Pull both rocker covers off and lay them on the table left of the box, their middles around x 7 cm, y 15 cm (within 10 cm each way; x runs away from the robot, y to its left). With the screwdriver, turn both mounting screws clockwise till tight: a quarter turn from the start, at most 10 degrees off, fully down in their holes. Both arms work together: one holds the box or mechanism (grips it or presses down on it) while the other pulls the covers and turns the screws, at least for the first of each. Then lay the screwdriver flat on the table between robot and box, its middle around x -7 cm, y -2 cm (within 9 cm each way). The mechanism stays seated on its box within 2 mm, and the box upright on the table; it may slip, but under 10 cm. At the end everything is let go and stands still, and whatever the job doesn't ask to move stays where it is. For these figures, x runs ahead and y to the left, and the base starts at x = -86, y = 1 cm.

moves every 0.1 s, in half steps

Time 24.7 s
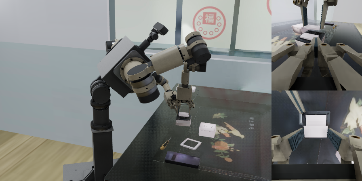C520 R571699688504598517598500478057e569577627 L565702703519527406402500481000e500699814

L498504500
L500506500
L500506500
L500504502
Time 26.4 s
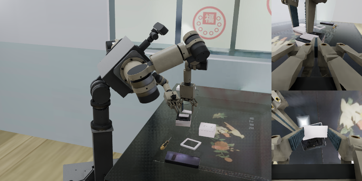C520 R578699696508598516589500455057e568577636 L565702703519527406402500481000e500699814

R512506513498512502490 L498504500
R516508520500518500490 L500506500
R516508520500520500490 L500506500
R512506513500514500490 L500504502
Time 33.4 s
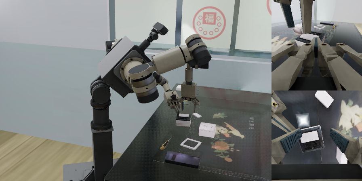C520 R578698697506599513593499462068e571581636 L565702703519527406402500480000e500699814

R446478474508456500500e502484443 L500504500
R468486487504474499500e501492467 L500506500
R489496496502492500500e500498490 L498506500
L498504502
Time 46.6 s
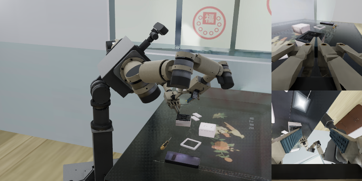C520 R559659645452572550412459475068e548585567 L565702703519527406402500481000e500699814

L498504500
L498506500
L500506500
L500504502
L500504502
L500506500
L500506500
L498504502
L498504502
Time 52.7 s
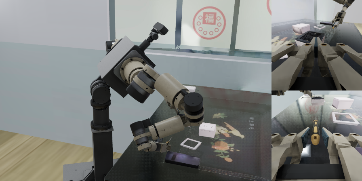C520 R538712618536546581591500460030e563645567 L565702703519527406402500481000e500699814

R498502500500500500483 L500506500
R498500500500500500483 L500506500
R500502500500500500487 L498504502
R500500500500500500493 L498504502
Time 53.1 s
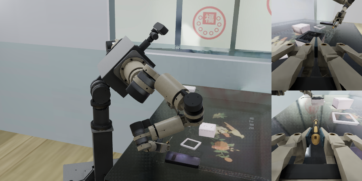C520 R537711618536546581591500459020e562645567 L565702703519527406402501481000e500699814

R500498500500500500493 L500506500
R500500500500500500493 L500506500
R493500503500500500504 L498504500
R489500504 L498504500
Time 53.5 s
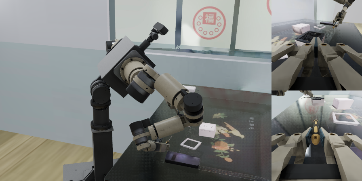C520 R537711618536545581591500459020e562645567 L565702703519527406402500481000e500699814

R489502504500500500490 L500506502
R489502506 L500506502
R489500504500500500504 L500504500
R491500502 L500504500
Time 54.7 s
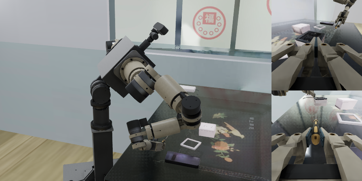C520 R532711620536545581591500459020e560648565 L565702703519527406402501481000e500699814

R496502501 L500506500
R495502503 L500506500
R495500503e497494493 L498504500
R496500501e497494493 L500504502
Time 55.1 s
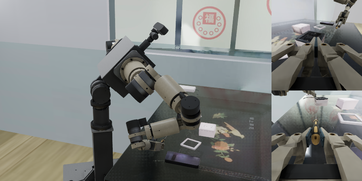C520 R531711621536545581591500459020e559648565 L565702703519527406402500481000e500699814

R498500502 L500506502
L500506500
R498502500 L500504500
L498504502
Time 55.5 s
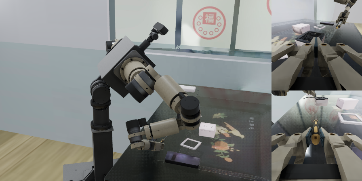C520 R531711621536545581591500459020e559648564 L565702703519527406402500481000e500699814

R500502500500498500514 L498506502
R500502500500500500514 L500506500
R498502500500500500510 L500504500
L498504500
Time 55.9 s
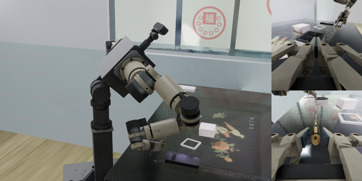C520 R531711621536545581591500460032e559648564 L565702703519527406402500481000e500699814

L498506500
L500506502
L500504502
R500500500509500496500 L500504500
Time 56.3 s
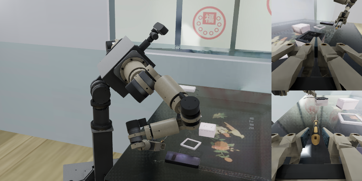C520 R531711621536545582592500460032e559648564 L565702703519527406402500481000e500699814

R500498502520500492500 L500506500
R496500501522500492500 L500506500
R496502501522500492500 L498504502
R498502502513500497500 L498504502
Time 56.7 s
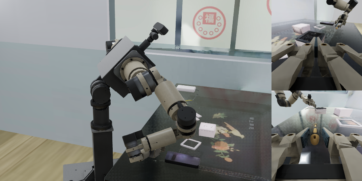C520 R531711621539528588591499460032e555659566 L565702703519527406402501481000e500699814

R496502501 L500506500
L500506500
L500504500
L500504500
L498506502
L498506502
L500504500
L500504500
L500506500
L500506500
L498504502
L498504502
L500506500
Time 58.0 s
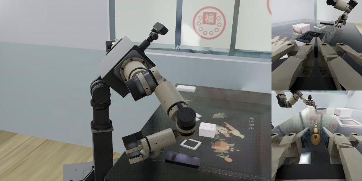C520 R531711621539527588592500460032e554660566 L565702703519527406402501480000e500699814

L500506500
R500502500 L498504500
R500506500 L498504502
R500506500 L500506502
R498504500 L500506500
R500502500498500502469 L500504500
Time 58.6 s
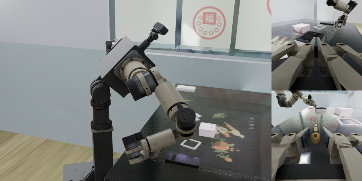C520 R531712621539527588592500460032e554661566 L565702703519527406402500481000e500699814

R500502500498500502469 L500504500
R500502500500502500479 L500506500
R498502500500500500482 L498506502
R498502500500500500482 L498504502
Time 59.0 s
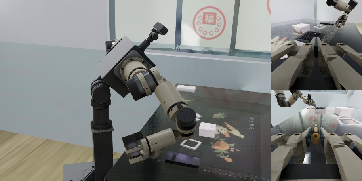C520 R531712621539528588591500459020e554660566 L565702703519527406402500480000e500699814

R500502500500500500482 L500504500
R500494500 L500506500
R500486500 L498506500
R500480500 L498504502
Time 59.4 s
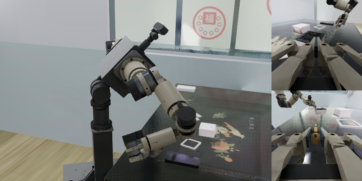C520 R531709621539528588591500459020e555658565 L565702703519527406402500480000e500699814

R498474500 L500504502
R500474498 L500506500
R500476498 L500506500
R500480500 L500504500
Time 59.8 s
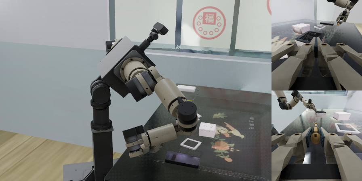C520 R531704621539528588591500459020e555653563 L565702703519527406402500481000e500699814

R500492500e498484491 L498504500
L498506502
L500506502
L500504500
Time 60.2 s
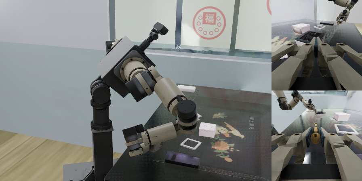C520 R531703621539528588591500459020e555651562 L565702703519527406402500481000e500699814

L500504500
L500506500
L498506500
L498504502
L500504502
L500506500
L500506500
L498504500
L498504500
R504498503502498498490e502498500 L500506502
R514486511508494491490e508490502 L500506502
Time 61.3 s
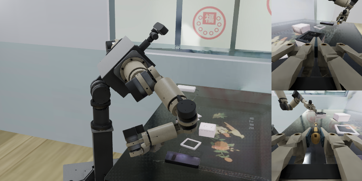C520 R532702622538526589592499461020e556650562 L565702703519527406402500481000e500699814

R526472520514490482490e512478501 L500504500
R535460528518484473490e518466502 L500504500
R539448531522476466490e520454502 L498506500
R537440528523470460490e520444500 L498506500
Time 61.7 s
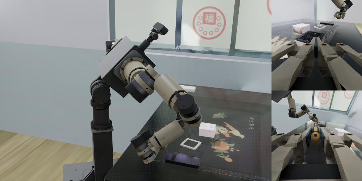C520 R539692628527504596595483474020e559642563 L565702703519527406402500480000e500699814

R533438525520464453490e516436499 L500504502
R527440518517460448490e513430499 L500504502
R521448506512458445490e505428497 L500506500
R519460498504458444490e497424495 L500506500
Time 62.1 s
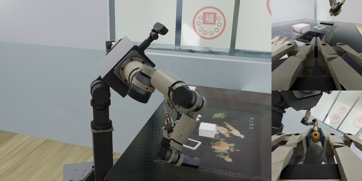C520 R543681631497489599588452497020e561628562 L565702703519527406402500481000e500699814

R519472488497460444490e487426493 L498504502
R525484479492462443490e481430492 L498504502
R532492472487468444490e475434491 L500506500
R538498467482474447490e470442490 L500506500
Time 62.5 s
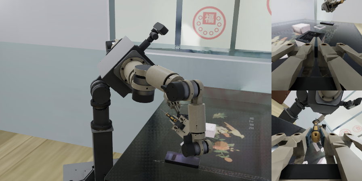C520 R549677626464507593552419527020e557612560 L565702703519527406402500480000e500699814

R544500464481480453490e470450489 L498504500
R546500465482486459490e471462492 L498504500
R541500470485490466490e475472493 L500506502
R534498476489492475490e481482494 L500506502
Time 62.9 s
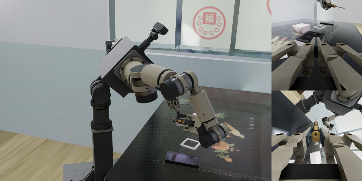C520 R558677618459531586523412542020e551603559 L565702703519527406402500480000e500699814

R519500486493496486490e489492496 L500504500
R507500495e496496499 L500504500
L498506500
L498506500
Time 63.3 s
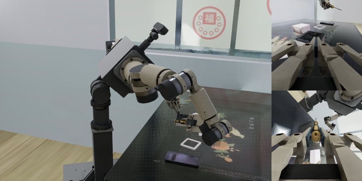C520 R559677617460534585519413544020e549602558 L565702703519527406402500480000e500699814

L500504500
L500504502
L500506502
L500506500
L498504500
L498504500
L500506500
L500506500
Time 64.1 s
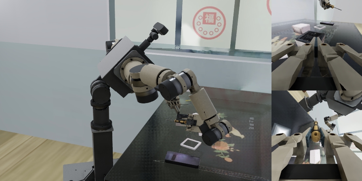C520 R559677617460534585519412544020e549602558 L565702703519527406402500480000e500699814

L498504502
L498504502
L500506500
R503500505500498498490e505500503 L500506500
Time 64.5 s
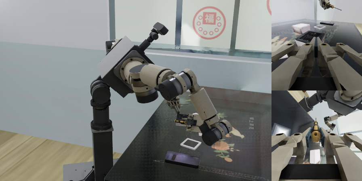C520 R559677617460534585519412544020e549602558 L565702703519527406402500480000e500699814

R512498519501492488490e516492513 L498504500
R525496538501482476490e527482526 L498504500
R535492556503472464490e536472540 L500506502
R540486572504464454490e540460555 L500506502
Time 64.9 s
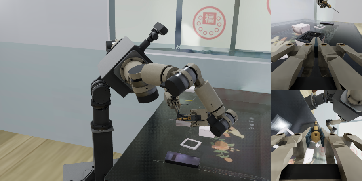C520 R566675627455543578491411544020e555596566 L565702703519527406402500481000e500699814

R539482586503458447490e537446569 L500504500
R537478598502452441490e534436583 L500504500
R530476602502446439490e523428595 L498506502
R521476606501442437490e511424604 L498506502
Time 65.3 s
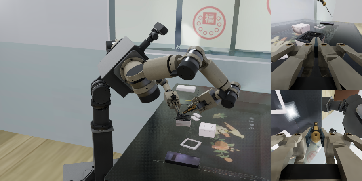C520 R573671645452561564444423531020e561584581 L565702703519527406402500481000e500699814

R511478606499440436490e493422611 L500504500
R502482600499438438490e478424614 L500504500
R493488593496438442490e464430615 L500506502
R487496581493442445490e452438613 L500506502
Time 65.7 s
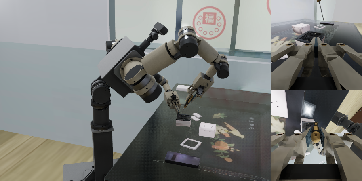C520 R574667668463583542408461495020e557567606 L565702703519527406402500481000e500699814

R486502569492444449490e443450605 L498504500
R485506554491448457490e442462594 L498504500
R487510542489456465490e444474580 L500506500
R490512531490466471490e452482564 L500506500
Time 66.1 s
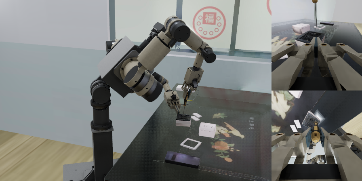C520 R571668681482596524410494457020e543558628 L565702703519527406402500481000e500699814

R492510521492476480490e462490545 L500504502
R496506511496486489490e478496526 L500504502
R497504504499494496490e492498509 L500506500
L498506500
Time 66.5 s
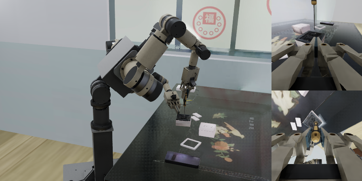C520 R570669683488597520414500448020e539557633 L565702703519527406402500481000e500699814

L498504500
L500504500
L500506502
L498506502
L500504500
L500504500
L498506500
L498506500
L500504502
L500504502
L498504500
L500506500
R500502500500484502490 L500506500
R500502502500468502490 L498504500
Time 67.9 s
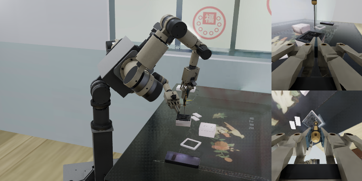C520 R570669683486597518419499441020e540557633 L565702703519527406402500481000e500699814

R499504504500466500490 L498504500
R499504504500466502490 L500506502
R499504504500466502490 L500506502
R499506504502466500490 L500504500
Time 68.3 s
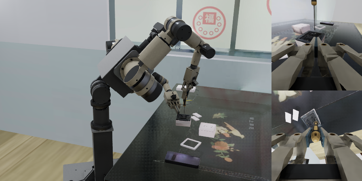C520 R570670684481597514438499422020e545560635 L565702703519527406402500481000e500699814

R500504502502478500490 L500504500
R500502502500480502490 L498506500
R499504504500470502490 L498506502
R499504504500480500490 L500504502
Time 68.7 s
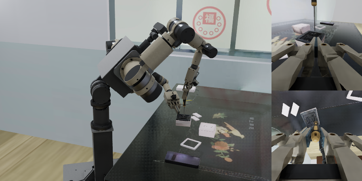C520 R570670685478597510453499412020e548562636 L565702703519527406402501481000e500699814

R500504502500482500490 L500504500
R500506502500472500490 L500506500
R500506502500478502490 L500506500
R500504502500478502490 L498504502
